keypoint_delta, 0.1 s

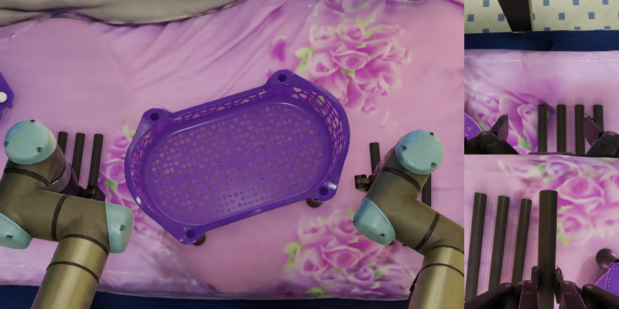R 311 1324 268, 0 100 0, -100 0 -3, 20. L -325 1276 220, -1 99 -17, -100 0 7, 88. Camera 1433, 0 97 25, 100 0 0

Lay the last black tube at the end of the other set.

R503538498480500497520500502 L500500500504500499495500500
